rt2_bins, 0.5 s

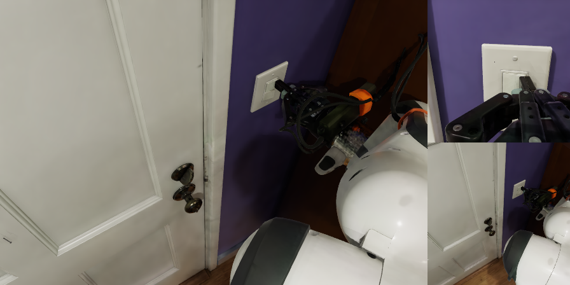R 602 -320 122, 91 41 0, 41 -91 0, 1. Camera 117 4 780, 50 -18 -84, -32 -95 2

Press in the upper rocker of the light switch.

0 135 129 128 128 129 128 254
